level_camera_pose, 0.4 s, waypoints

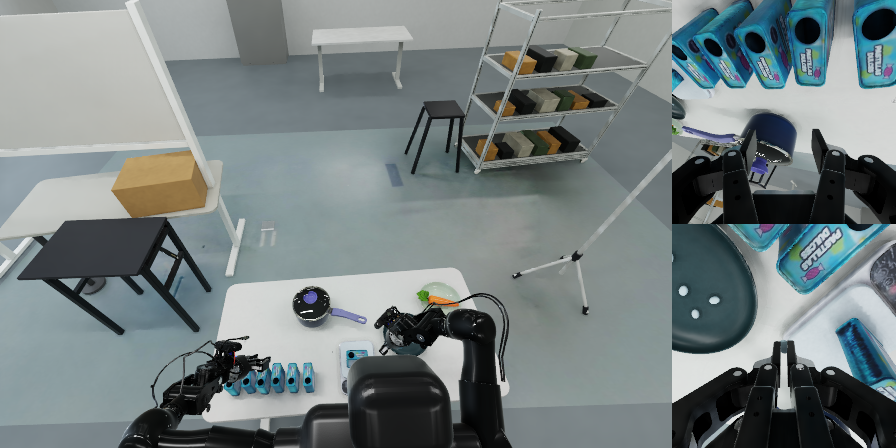R 161 1176 448, -17 97 17, -72 0 -70, 8. L -308 1120 383, 37 79 49, -93 27 26, 56. Camera 1296, -2 73 69, 100 3 0
R540794362483597517428500430008 L423780346537579549407527526056

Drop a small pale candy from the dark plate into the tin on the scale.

R521786355472596508470499405000
